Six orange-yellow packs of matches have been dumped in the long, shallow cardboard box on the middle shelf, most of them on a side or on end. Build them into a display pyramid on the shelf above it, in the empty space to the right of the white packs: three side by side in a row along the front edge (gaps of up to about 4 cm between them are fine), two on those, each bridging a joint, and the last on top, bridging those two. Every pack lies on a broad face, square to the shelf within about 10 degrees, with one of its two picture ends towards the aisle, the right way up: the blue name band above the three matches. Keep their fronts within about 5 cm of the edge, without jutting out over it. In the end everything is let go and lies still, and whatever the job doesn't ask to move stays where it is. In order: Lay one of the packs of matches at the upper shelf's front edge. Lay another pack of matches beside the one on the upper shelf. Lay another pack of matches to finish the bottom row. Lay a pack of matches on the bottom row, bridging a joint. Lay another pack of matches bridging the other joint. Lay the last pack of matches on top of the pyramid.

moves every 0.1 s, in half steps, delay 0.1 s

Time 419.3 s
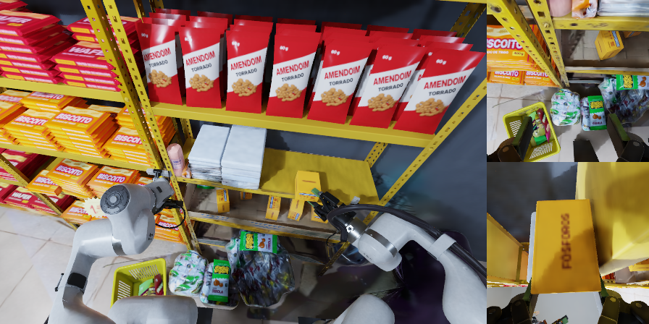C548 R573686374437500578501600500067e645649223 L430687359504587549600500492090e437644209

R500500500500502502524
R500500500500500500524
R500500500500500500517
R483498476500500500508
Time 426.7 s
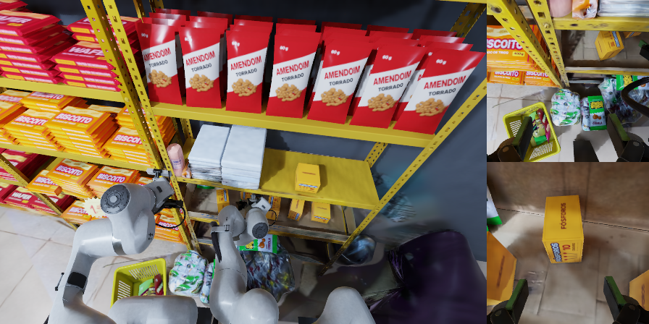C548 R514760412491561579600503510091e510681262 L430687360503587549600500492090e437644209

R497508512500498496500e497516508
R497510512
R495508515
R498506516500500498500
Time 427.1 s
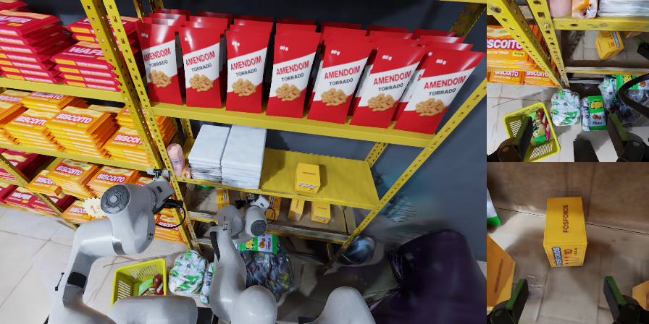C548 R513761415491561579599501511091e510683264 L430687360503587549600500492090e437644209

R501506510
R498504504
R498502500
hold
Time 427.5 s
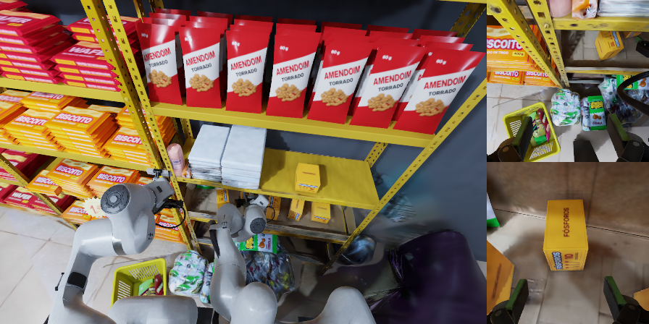C548 R513762417491561579599500511091e510683266 L430687360503587549600500492090e437644209

R502504498
R502504498
hold
hold
hold
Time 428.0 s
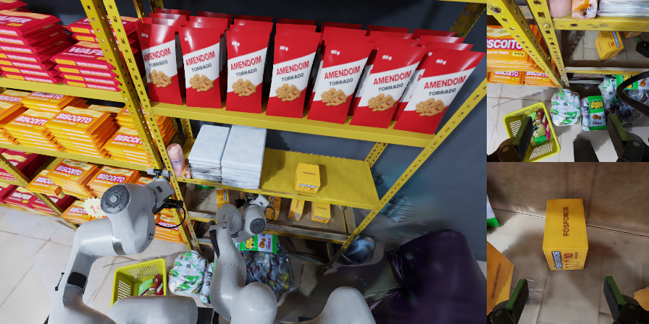C548 R513762416492561579599500511091e510684267 L430687360504587549600500492090e437644209

hold
R496518524
R494532543
R496540555500502500500
R499522532
R494510521
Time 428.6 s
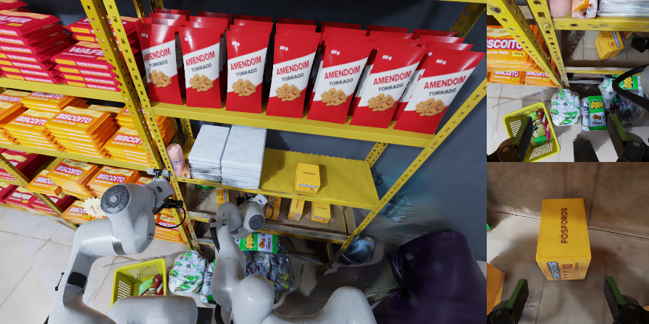C548 R513768424492561579600500510091e510690273 L430687360504587549600500492090e437644209

R493512515
R498518524
R500516524
R498510518
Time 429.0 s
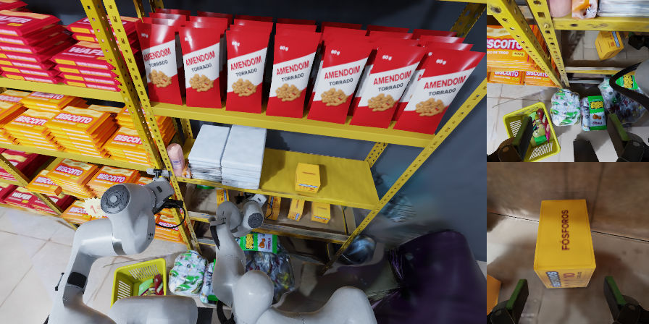C548 R512771427492561579600500510091e511692276 L430687360504587549600500492090e437644209

R497508512
R497510512
R497510514
R497508514
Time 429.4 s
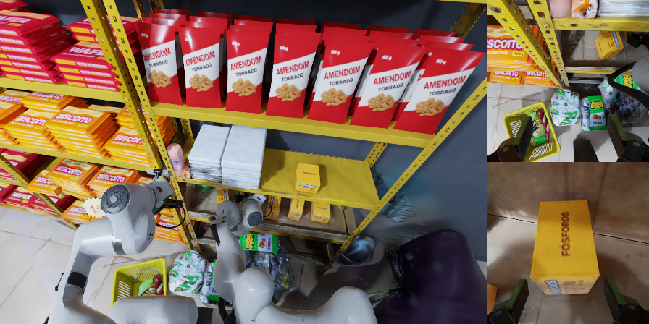C548 R511773430492561579600500510091e511694279 L430687360504587549600500492090e437644209

R501506510
R500502504
hold
hold
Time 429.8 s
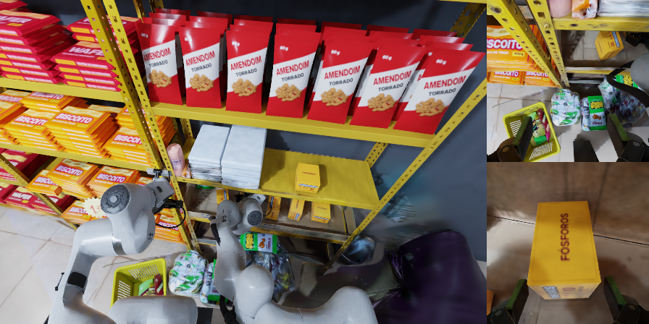C548 R512774431492561579600500510091e512695281 L431687360504587549600500492090e437644209

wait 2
R500500500500500500460
R500500500500500500460
R500498500500500500460
R500498500500500500460
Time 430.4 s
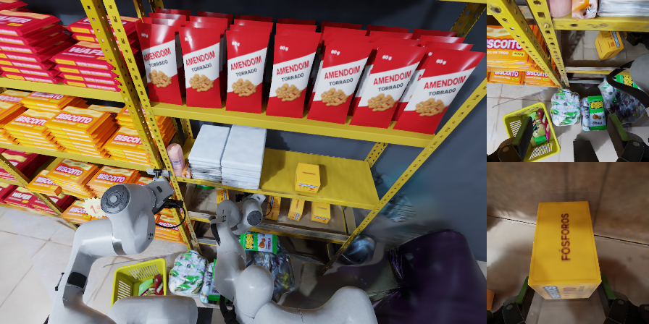C548 R511774431492561579600500510073e512695281 L431687360504587549600500492090e437644209

R499490492500500500460e500482498
R502480484500500500460e499476488
R505456467502500500460
R505442455504500500460
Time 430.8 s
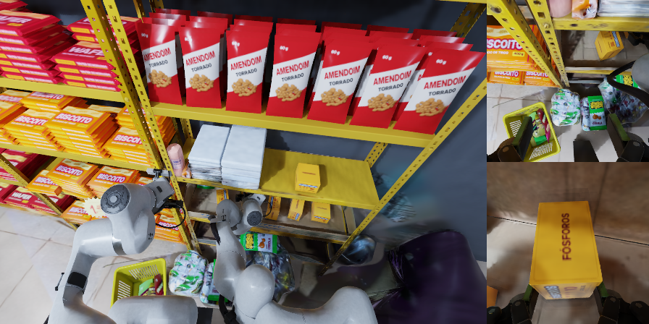C548 R511772430493561579600500510067e512693280 L431687360504587549600500492090e437644209

R500462464
R501488486
R507506505
R505502508
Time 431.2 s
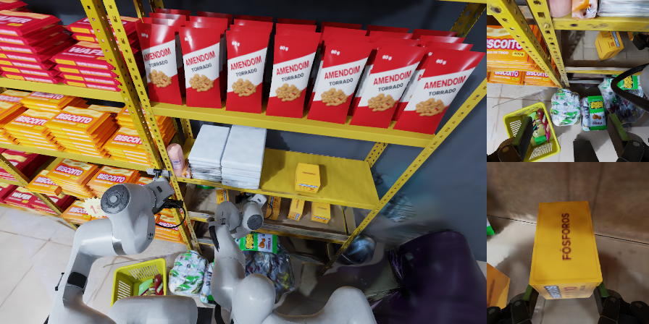C548 R512765424493560580600499509067e510687272 L431687360504587549600500492090e437644209

R496498500
R496498498
hold
hold
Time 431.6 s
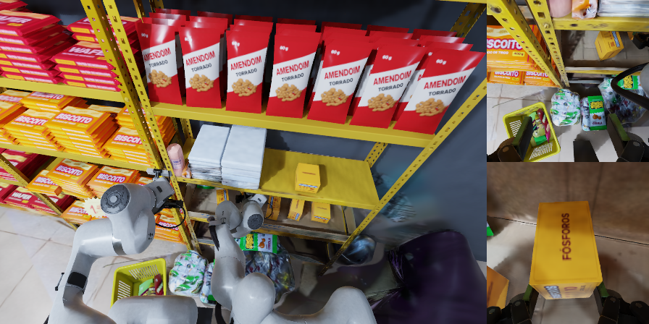C548 R512765424493560580600500509067e511688273 L431687360504587549600500492090e437644209

hold
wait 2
R501488472501504506490
R500478444501506510490
R500472420501506512490
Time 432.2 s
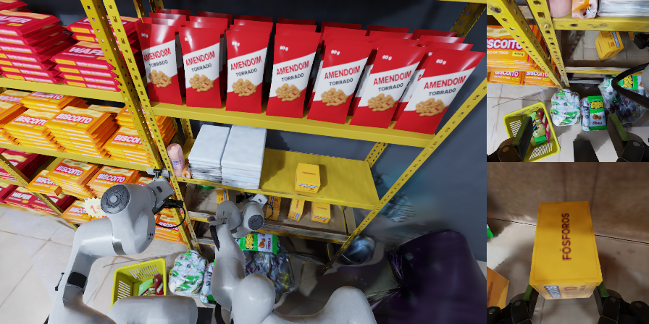C548 R512765424493559580600501508067e510688273 L431687360504587549600500492090e437644209

R500480442499504508490
R505482453501504508490
R507476453501506512490e505482447
R503468431501506514490
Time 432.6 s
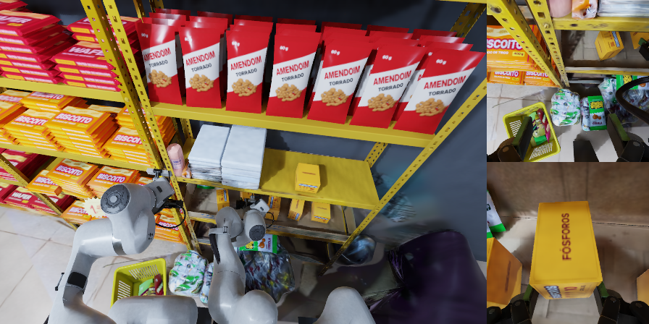C548 R512760411492558581600508504067e510682261 L431687360504587549600500492090e437644209

R498478440501504510490
R503476449501504510490
R509472455501504512490
R507464435501504514490
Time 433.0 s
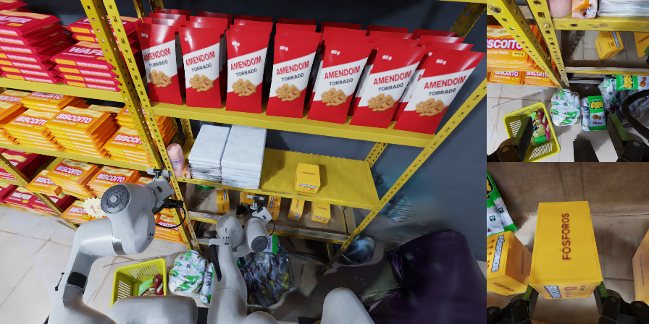C548 R513753399490556582598518500067e512678247 L431687360504587549600500492090e437644209

R498472444501502508490
R501464434501504512490e526484423
R506450423500506522490e539476410
R510430396501504526490
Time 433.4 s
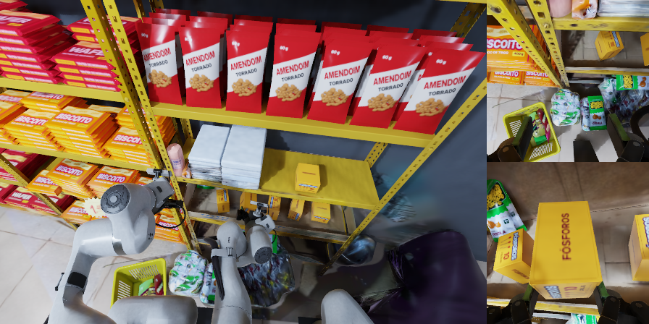C548 R513746387487553584596528497067e517672234 L431687360504587549600500492090e437644209

R505428387499502528490
R512424404499504530490
R518422418499504530490e594452416
R522414423499504532490e602464415
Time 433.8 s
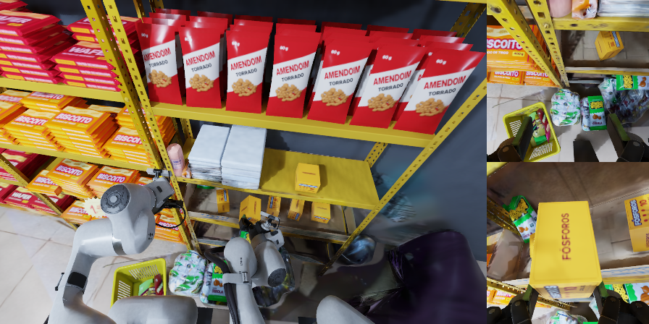C548 R514730367478549584587548495067e534661214 L431687360504587549600500492090e437644209

R523408425501504532490
R534400444503504532490
R540400460503502534490
R548400475503502534490
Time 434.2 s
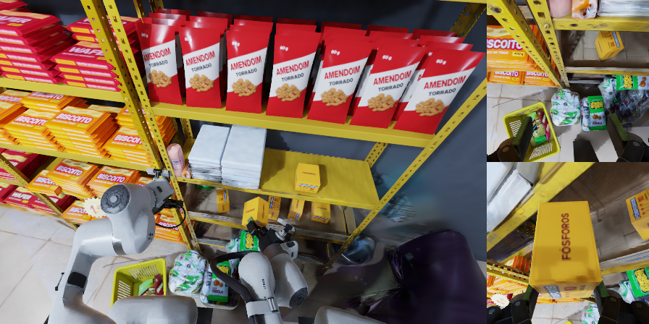C548 R519710354470540586572569493067e555655199 L431687360504587549600500492090e437644209

R550398481506502536490
R550402497506502536490
R551412509506500536490
R549432531506500538490e505510491
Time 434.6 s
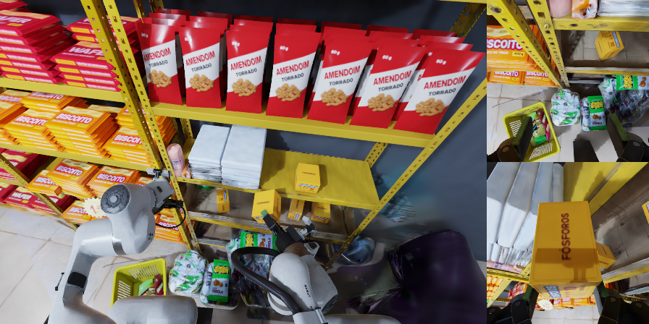C548 R529689351462527588550586495067e573652193 L431687360504587549600500492090e437644209

R547446543506500538490e476508500
R542470556506498536490
R539482564503498534490
R525496548502498522490
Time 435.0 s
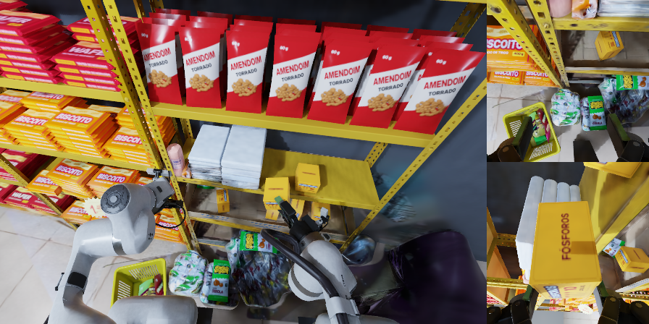C548 R538678360455512589524597499067e570652194 L431687360504587549600500492090e437644209

R517510547500498516490
R511516545500498518490
R517520552502498518490
R519516546501500514490
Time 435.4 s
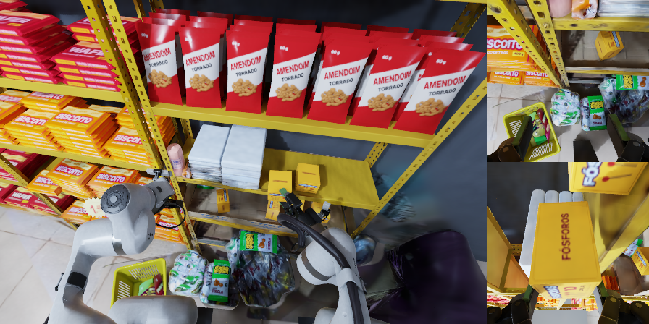C548 R542679370453504588509600500067e562645203 L431687360504587549600500492090e437644209

R504508524499498506490
R499512512498500502490
R499518512500500502490
R502524516
